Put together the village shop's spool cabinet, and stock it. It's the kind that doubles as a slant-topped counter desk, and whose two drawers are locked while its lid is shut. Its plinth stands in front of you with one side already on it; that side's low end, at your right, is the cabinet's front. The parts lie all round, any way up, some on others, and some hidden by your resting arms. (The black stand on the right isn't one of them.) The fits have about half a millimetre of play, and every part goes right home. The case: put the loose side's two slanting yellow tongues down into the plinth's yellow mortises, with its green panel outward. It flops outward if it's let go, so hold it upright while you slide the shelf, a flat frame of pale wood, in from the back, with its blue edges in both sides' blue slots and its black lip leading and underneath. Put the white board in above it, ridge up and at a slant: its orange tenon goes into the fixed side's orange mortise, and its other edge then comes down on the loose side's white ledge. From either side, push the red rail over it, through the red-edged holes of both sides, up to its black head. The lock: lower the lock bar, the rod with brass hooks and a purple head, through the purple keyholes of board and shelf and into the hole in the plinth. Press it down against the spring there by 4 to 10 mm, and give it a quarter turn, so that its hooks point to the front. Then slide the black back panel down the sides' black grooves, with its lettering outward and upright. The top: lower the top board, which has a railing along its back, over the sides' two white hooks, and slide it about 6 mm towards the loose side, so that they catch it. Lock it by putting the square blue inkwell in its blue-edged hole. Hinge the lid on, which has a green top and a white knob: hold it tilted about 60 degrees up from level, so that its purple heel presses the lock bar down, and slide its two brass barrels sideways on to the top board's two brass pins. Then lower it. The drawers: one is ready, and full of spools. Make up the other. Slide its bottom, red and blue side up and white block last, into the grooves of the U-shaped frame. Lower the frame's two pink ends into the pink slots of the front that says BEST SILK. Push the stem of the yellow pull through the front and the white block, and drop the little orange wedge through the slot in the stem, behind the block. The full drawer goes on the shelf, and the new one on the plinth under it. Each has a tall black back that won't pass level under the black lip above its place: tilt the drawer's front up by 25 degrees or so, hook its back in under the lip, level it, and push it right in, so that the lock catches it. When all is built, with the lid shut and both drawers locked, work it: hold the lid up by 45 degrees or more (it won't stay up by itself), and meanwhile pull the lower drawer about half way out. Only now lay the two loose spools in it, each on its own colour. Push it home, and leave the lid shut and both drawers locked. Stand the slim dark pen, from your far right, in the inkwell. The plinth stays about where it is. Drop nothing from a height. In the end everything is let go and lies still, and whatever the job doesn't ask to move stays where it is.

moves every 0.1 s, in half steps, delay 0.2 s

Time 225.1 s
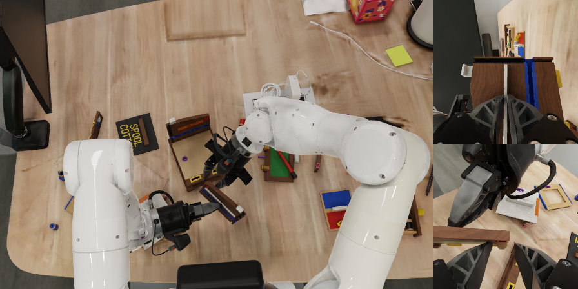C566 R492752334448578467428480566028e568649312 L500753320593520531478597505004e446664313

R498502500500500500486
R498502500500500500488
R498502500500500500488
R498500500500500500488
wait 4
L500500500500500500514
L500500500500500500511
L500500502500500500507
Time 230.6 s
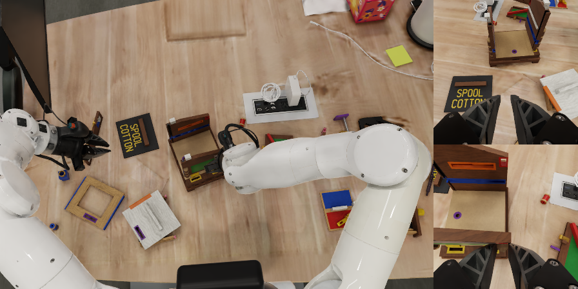C566 R503760356482587546593500537012e572653313 L422746357562576517527500404013e411646292

R502510496
R504506498
R504502500
hold
hold
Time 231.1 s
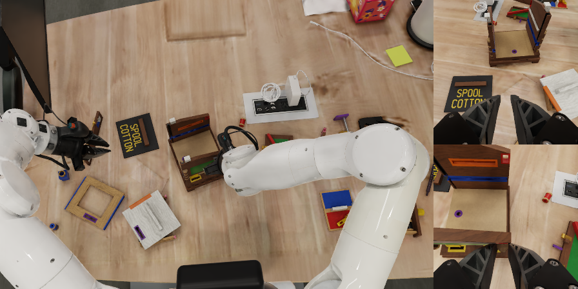C566 R502761355481587546593500537012e572654313 L422746357562576517527500404013e411646292

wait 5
R500502498500498498490
R500506498
R500510496
R502512496
R500508496
R500504496
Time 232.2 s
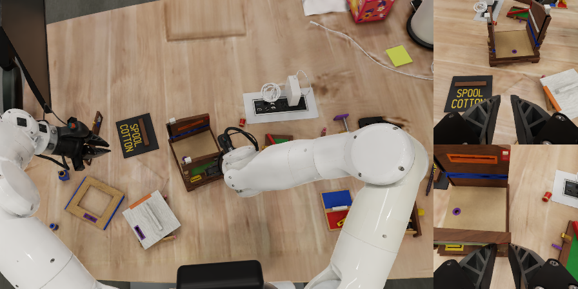C566 R503762355482587546593499538012e571654313 L422746357562576517527500404013e411646292

R500504496
R500504498
hold
hold
R500504498
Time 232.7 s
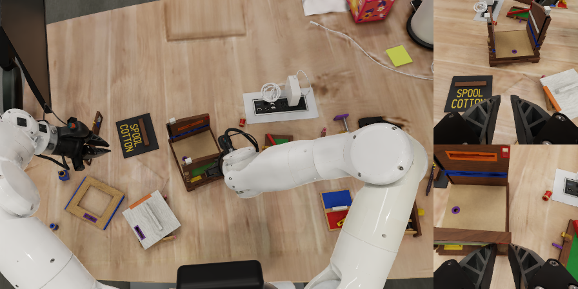C566 R503763355482587546593499538012e571654313 L422746357562576517527500404013e411646292

R500508496
R500510496
R500512496
R500506498
hold
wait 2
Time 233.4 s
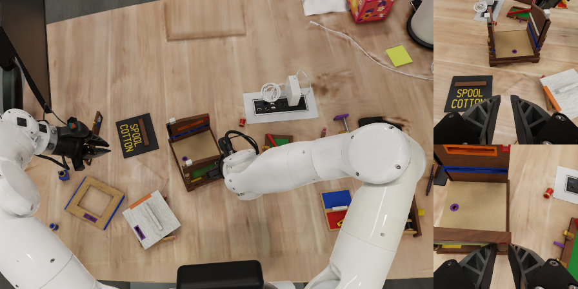C566 R503765354482587546593499538012e571655314 L422746357562576517527500404013e411646292

L480522469503518512529
L458544437504534526529
L451554425502538530517
L455550427502538530500
L455554425502538530500e508490497
L455554423502540530500e495490488
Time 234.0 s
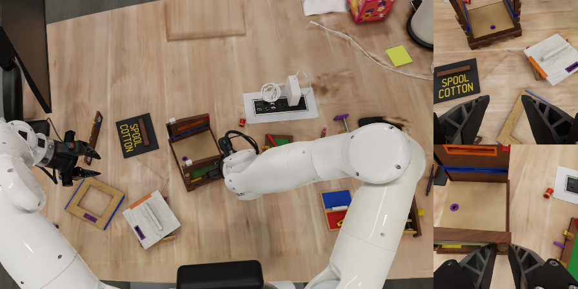C566 R503765354482587546593499538012e571655314 L414754346551586507504506400041e414645293

L458550429504538526500
L457552427504538526500
L466550436502534524500e489496489
L473548446501528520500e485500489
L492540469503516510500
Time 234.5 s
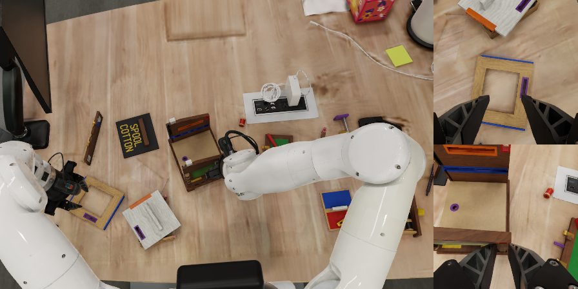C566 R503765354482587546593499538012e571655314 L402768329528596497469506405041e415643293

L503534482502508504500
L505520490
L504508494
hold
hold
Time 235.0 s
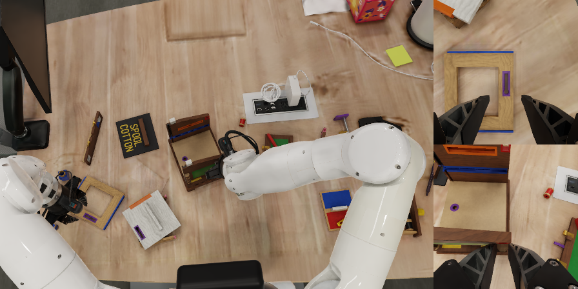C566 R503765354482587546593499538012e571655314 L398777321517598495456503410041e413645292

hold
L504528498
L506554498
L506560494
L504552492
L504538494
L502528494
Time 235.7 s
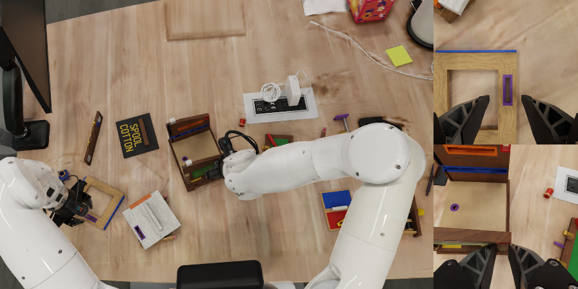C566 R503765354482587546593499538012e571655314 L400786321517598495455503411041e412651295

L500516498500500502460
L498506500500500502460
L502500500500500500473
L502500500500500500474
L502500500500500500474
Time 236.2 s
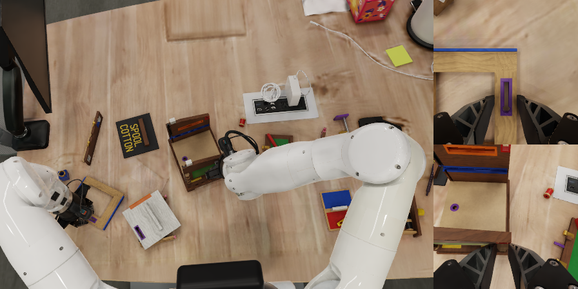C566 R503765354482587546593499538012e571655314 L400790321516599495456503410026e412655297

L502500500500500500474
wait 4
L506464504492508496490
L512428507484516493490
L533424542479532491490
L564438564471546484490
L583460577479550485490e538536540
L583478575491550489490e528536530
L588484572508546495490
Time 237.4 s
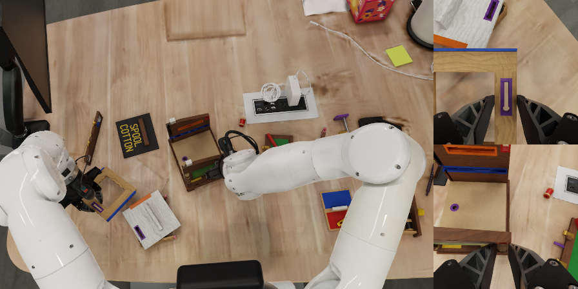C566 R503765354482587546593499538012e571655314 L411776327523593471434493425026e419653301

L588486572522544501490
L588482564530540506490
L582482559533538510490e517464489
L564486538524524508490e508476493
L547492523512510503490
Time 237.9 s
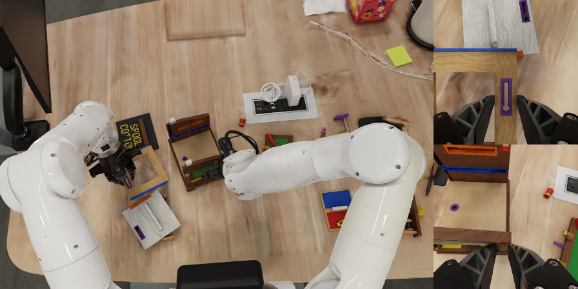C566 R503765354482587546593499538012e571655314 L433773345511597477410499456026e427653305

L517498509504504504490
L506498502
L496498500
L496498502
L496498502
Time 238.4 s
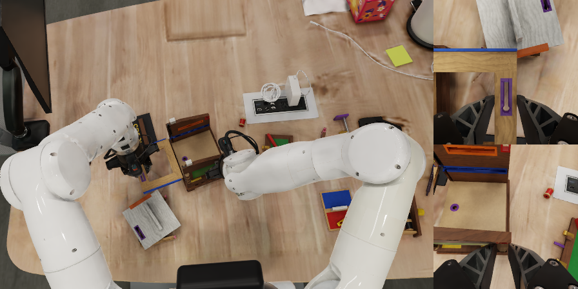C566 R503765354482587546593499538012e571655314 L442771349507599484407500463026e429650304

L496498502
L496498502
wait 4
L506500502
L512500505
L518500505
L520502505
L520502505
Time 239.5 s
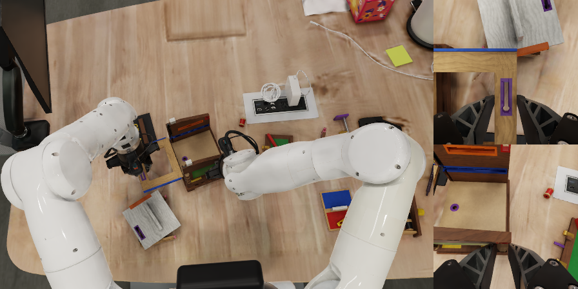C566 R503765354482587546593499538012e571655314 L442771350506599484407500463026e430650304

L520502505
L518502507e498510504
L518502507e496510504
L512502503
L504502500
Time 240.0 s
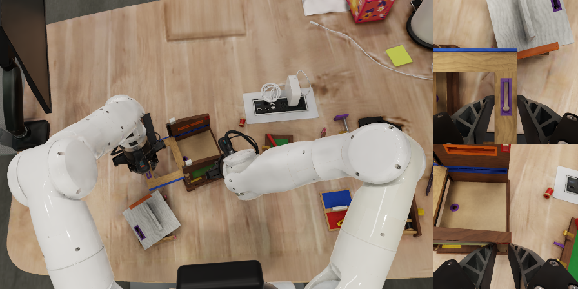C566 R503765354482587546593499538012e571655314 L446771351505599484407499464026e432651306

hold
hold
L516502505
L529500510
L539500515
L539500517
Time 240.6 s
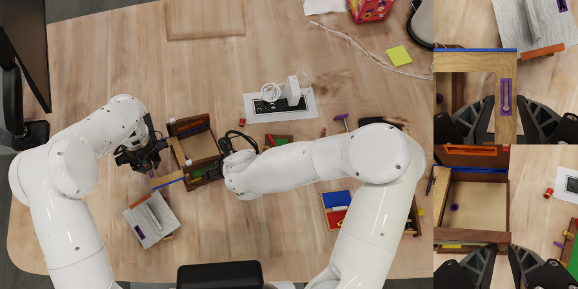C566 R503765354482587546593499538012e571655314 L448771352506599484407500463026e432652306

L539502517
L537502514e511514509
L537500514e511514509
L537502514
R498500500500500502492 L541500515
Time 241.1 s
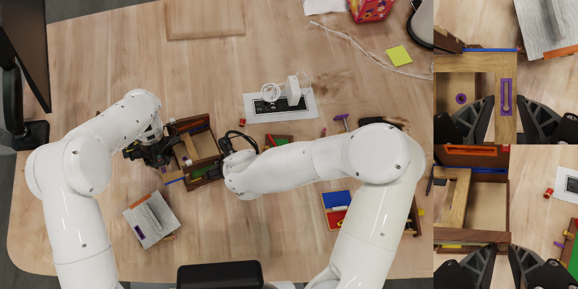C566 R503765354482587546593499538011e571655314 L457771355505599484407499463026e437654308

R498500500500500502494 L549500517
R496500500 L551500517
R494498500 L547500515
R494498500 L547500515
R494498500 L547500515
